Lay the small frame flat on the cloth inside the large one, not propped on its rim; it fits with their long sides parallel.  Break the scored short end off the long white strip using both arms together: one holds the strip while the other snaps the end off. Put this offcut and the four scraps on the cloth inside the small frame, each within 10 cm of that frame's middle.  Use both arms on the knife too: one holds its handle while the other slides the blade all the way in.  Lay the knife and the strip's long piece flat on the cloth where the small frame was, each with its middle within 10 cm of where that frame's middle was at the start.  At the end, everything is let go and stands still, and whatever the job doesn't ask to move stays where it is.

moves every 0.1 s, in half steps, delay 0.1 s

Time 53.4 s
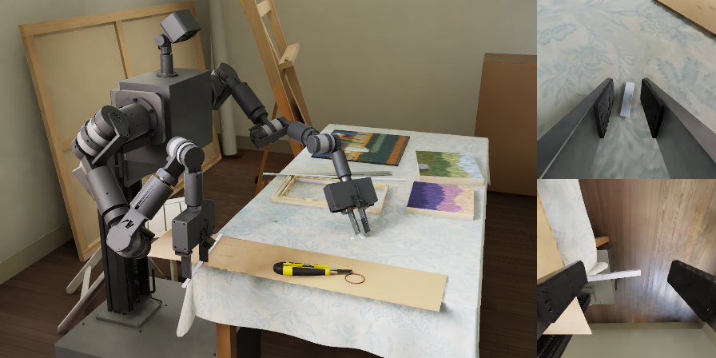C521 R449698602498600501464500407086e407669587 L571707677526577442408500460027e508648775

L503504501
L503504501
L500504500
L500504500
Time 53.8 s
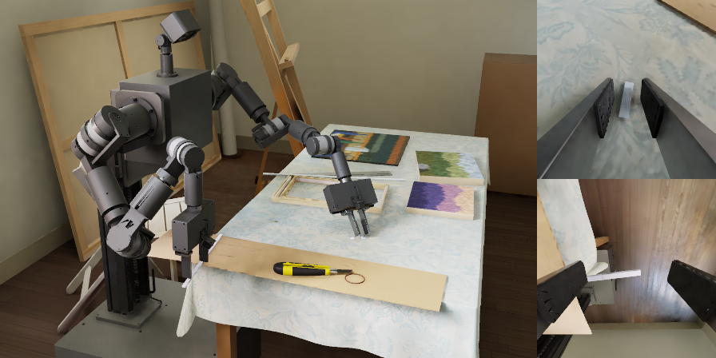C521 R449698602498600501464500407086e407669587 L572708677526577442408500460027e510646776

L501506502e511494510
L501506502e511492510
L503504501
L503504501
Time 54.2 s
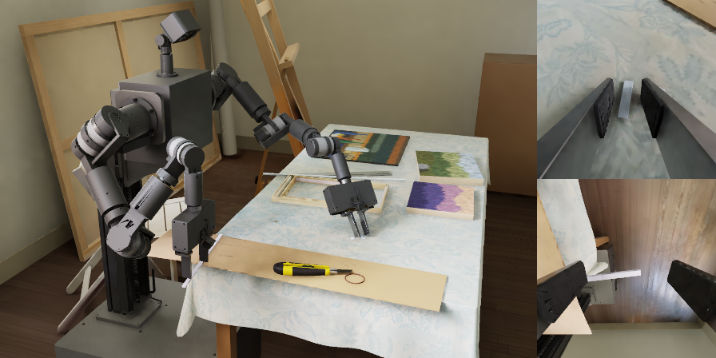C521 R449698602498600501464500407086e407669587 L572709677526577442408500460027e511645777

hold
hold
hold
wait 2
L500502500499500498473
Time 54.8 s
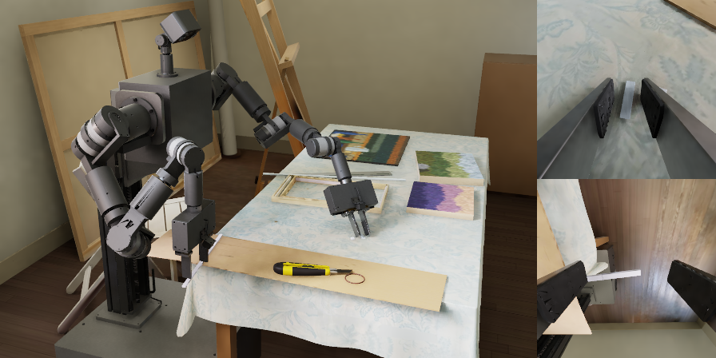C521 R449698602498600501464500407086e407669587 L572709677526577441408500460027e511645777

L498502501499500498473
L501502502502498499492
L500500500502498499492
L500500500500500500492
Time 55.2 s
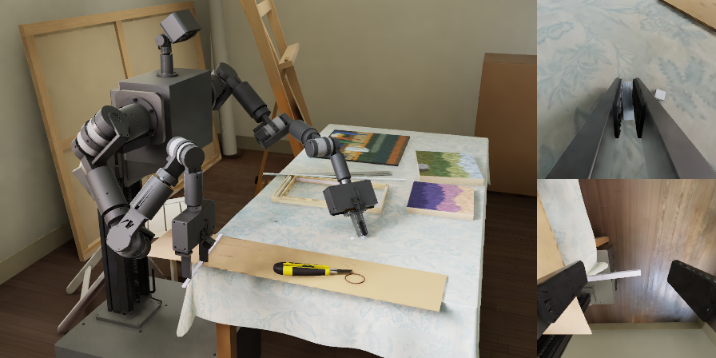C521 R449698602498600501464500407086e407669587 L572709677527576441409501459009e511646777

L497474508
L493444514
L487430539
L480420557
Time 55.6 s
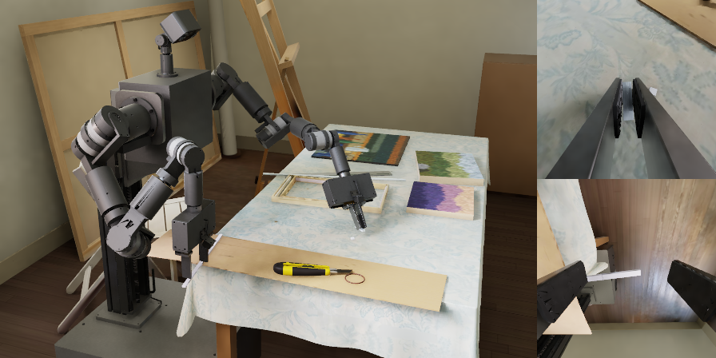C521 R449698602498600501464500407086e407669587 L570701680526577441409501459009e513646782

L482428561
L483436554
L492466530
L500494509
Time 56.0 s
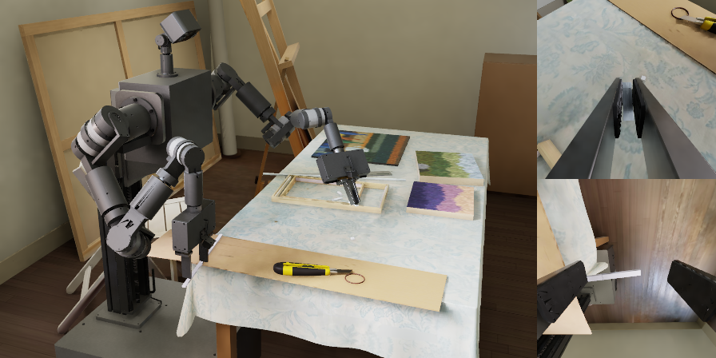C521 R449698602498600501464500407086e407669587 L567687691527577442409501460009e517648794

hold
hold
hold
hold
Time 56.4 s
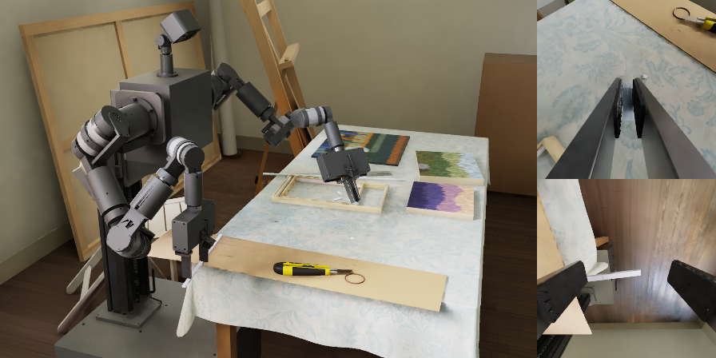C521 R449698602498600501464500407086e407669587 L567687692527577442409501459009e517648795

L498504505e500502504
L495514522502504504492e498510514
L491528544503510507492e496520526
L485536559504514509492e493528538
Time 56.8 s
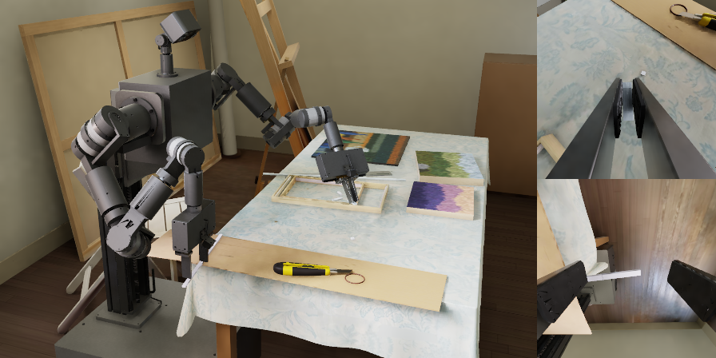C521 R449698602498600501464500407086e407669587 L566688695524578442408500462009e517650797

L480542577505518511492e489534549
L475542589502522510492e485538558
L470538597500524509492e480540566
L463534603499526507492e477536570
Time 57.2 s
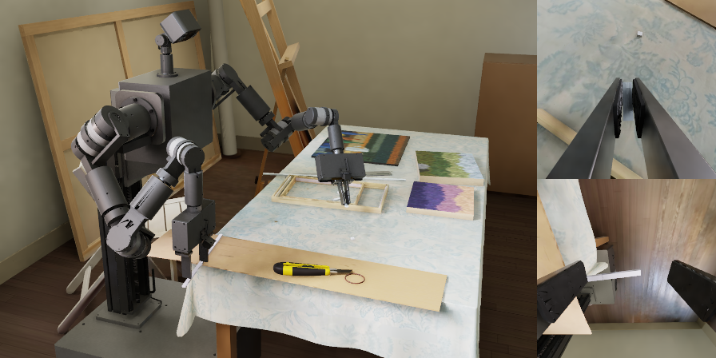C521 R449698602498600501464500407086e407669587 L561697712510580441403495477009e514657808

L461526603497528503492e473532572
L459518602496530500492e470528569
L459510598497528497492e471524566
L461504588496528495492e470518560
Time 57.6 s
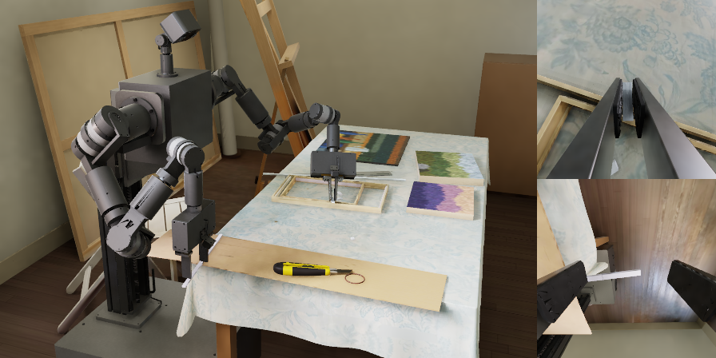C521 R449698602498600501464500407086e407669587 L552702735495579439400494500009e509664823

L463500578495526494492e471514553
L468496565495520494492e475510547
L477496546496516495492e482506532
L486498526498510496492e490502518
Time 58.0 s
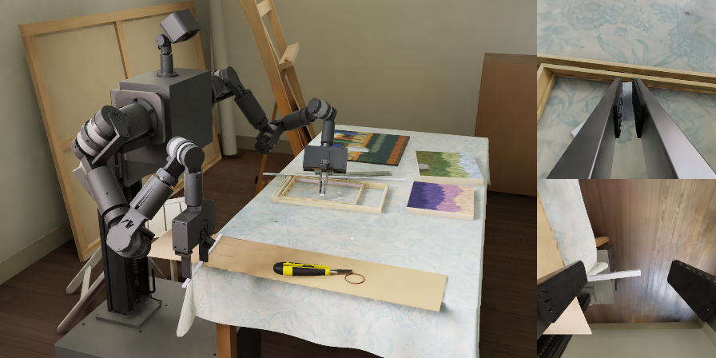C521 R449698602498600501464500407086e407669587 L545701750488577438402499518009e503667833

L495500509e495502509
hold
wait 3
L500506500
L500512500
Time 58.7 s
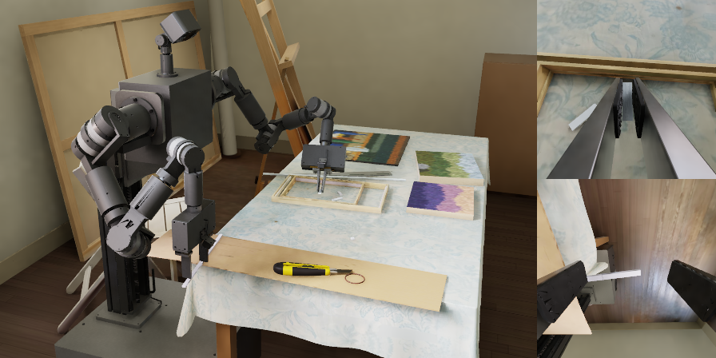C521 R449698602498600501464500407086e407669587 L544701752487577438402500521009e502667835

L498514501
L498512501
L500510500
L500510500
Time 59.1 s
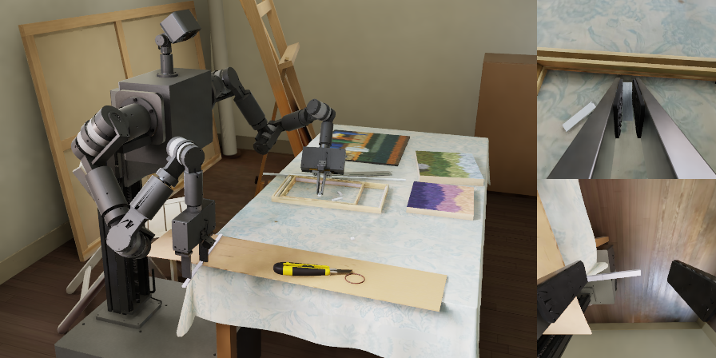C521 R449698602498600501464500407086e407669587 L544704753487577438402500521009e502668835

L500510500
L500506500
L500504500
L500506500
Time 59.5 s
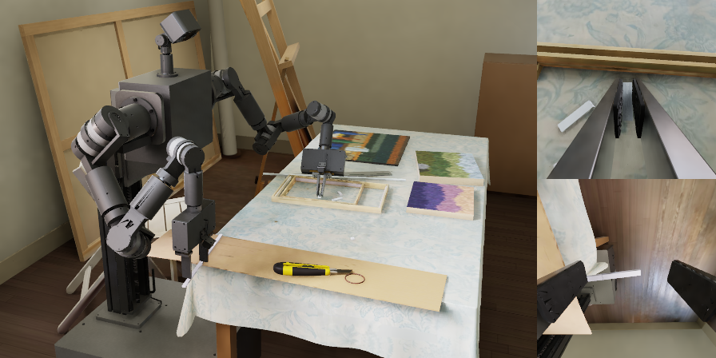C521 R449698602498600501464500407086e407669587 L544705753487577438402500521009e501668836

L500508500
L500506500
L500504500
L500504500
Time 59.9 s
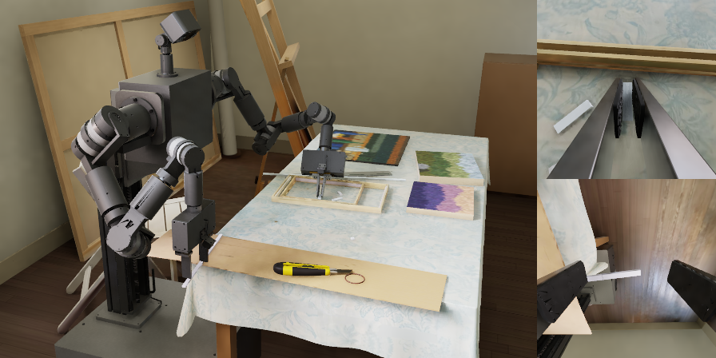C521 R449698602498600501464500407086e407669587 L544707753487577438402500521009e501669836

L500506500
L500506500
L500504500
L500504500
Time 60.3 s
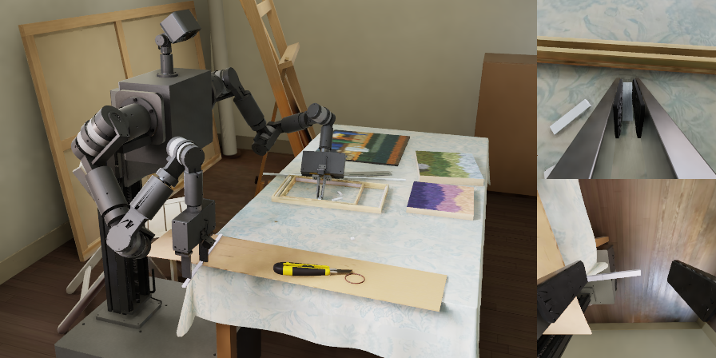C521 R449698602498600501464500407086e407669587 L544708753487577438402500521009e500669836

L500504500
L500506500
L500506500
L500504500
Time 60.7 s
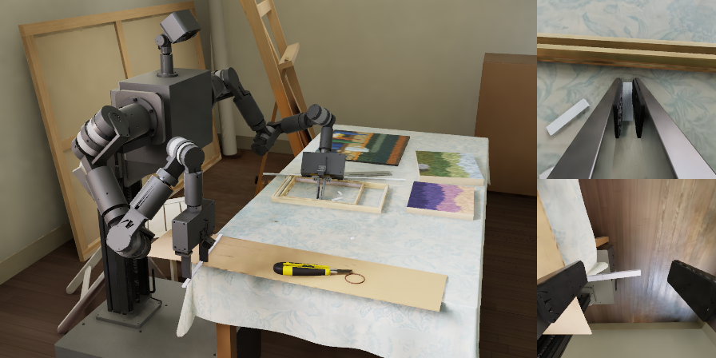C521 R449698602498600501464500407086e407669587 L544708753487577438402501521009e500669835

hold
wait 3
L500500500498500501518
L500498500498500501518
L502478495500500500506
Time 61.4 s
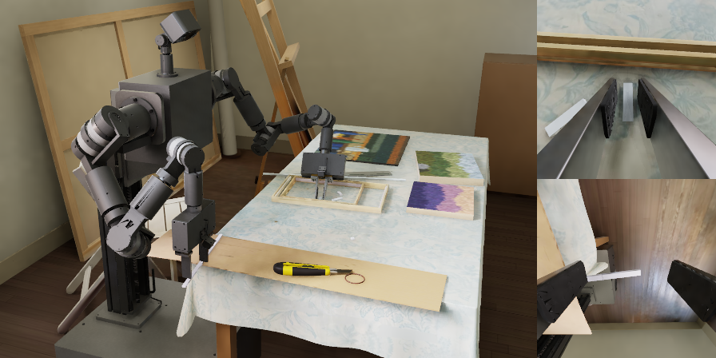C521 R449698602498600501464500407086e407669587 L544709753487577437402501521023e500669835

L503460488
L508446470
L511436456
L511440456
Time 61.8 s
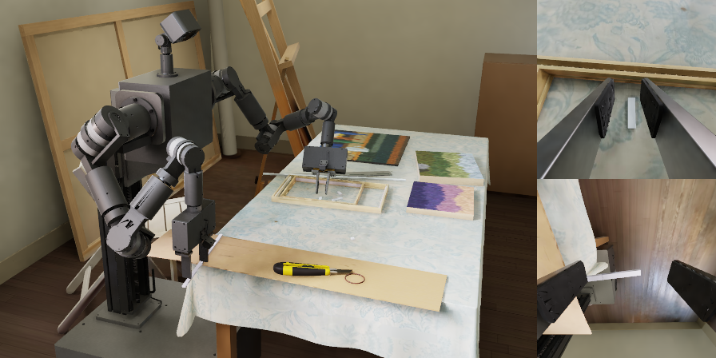C521 R449698602498600501464500407086e407669587 L545700748487577438402500521026e504666832

L510448460
L508470479
L502492495
hold
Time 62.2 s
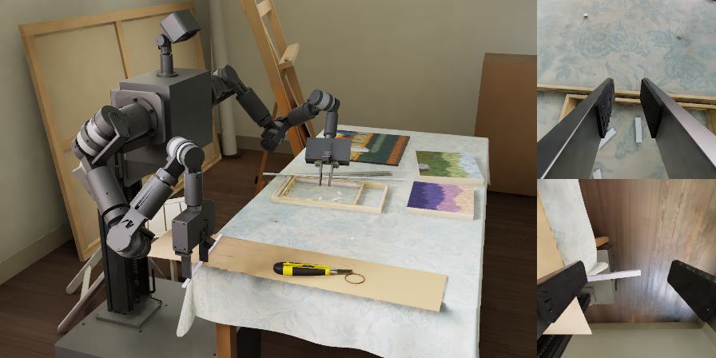C521 R449698602498600501464500407086e407669587 L547691742487577437402501521026e509662827

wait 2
L507502490498496501500e499502494
L523510463497486503500e502504475
L540522429497478508500e505504449
L553532399495470509500e506504427
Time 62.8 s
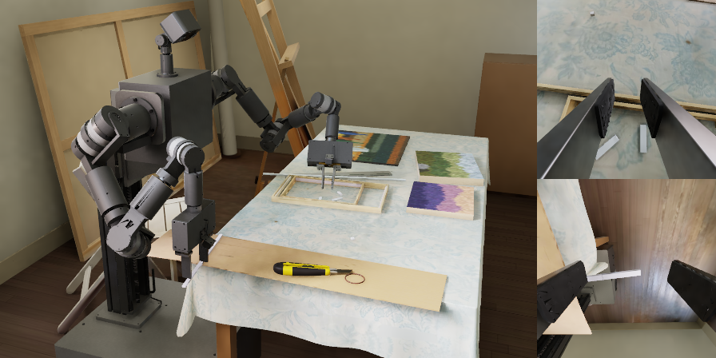C521 R449698602498600501464500407086e407669587 L550694736490576436401498514026e509663823

L556538378495466509500e502502413
L550540365496466506500e501494401
L542536356496468502500e496488394
L528528355498474496500e490480392
